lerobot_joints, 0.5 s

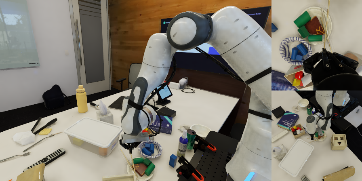R joints 16 46 -3 -125 14 170 36, 502 95 46, -1 1 -100, 62 79 0, 4. Camera 92 549 642, 61 -72 -34, -76 -65 3
{"j1.pos": 16.0, "j2.pos": 46.1, "j3.pos": -3.2, "j4.pos": -124.5, "j5.pos": 13.8, "j6.pos": 170.5, "j7.pos": 35.9, "grip.pos": 4}

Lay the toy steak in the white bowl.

{"j1.pos": 16.7, "j2.pos": 45.3, "j3.pos": -3.7, "j4.pos": -125.0, "j5.pos": 13.9, "j6.pos": 169.9, "j7.pos": 35.8, "grip.pos": 1}
